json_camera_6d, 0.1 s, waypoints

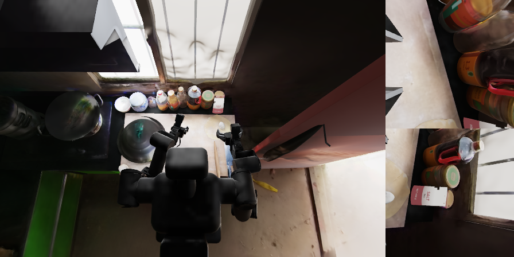R 204 -4 1200, -11 -60 79, 99 -13 5, 107. L -73 -14 1359, 19 -32 93, 95 31 -9, 59. Camera 1403, 0 -30 -95
{"right": {"position": [0.204, -0.004, 1.200], "rotation": [-0.072, -0.792, -0.606, 0.991, -0.127, 0.048], "gripper": 0.107}, "left": {"position": [-0.073, -0.014, 1.359], "rotation": [0.254, -0.895, -0.367, 0.948, 0.306, -0.091], "gripper": 0.059}}

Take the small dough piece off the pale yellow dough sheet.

{"right": {"position": [0.204, -0.004, 1.200], "rotation": [-0.072, -0.792, -0.606, 0.991, -0.127, 0.048], "gripper": 0.107}, "left": {"position": [-0.013, -0.020, 1.371], "rotation": [0.273, -0.898, -0.344, 0.943, 0.320, -0.088], "gripper": 0.060}}
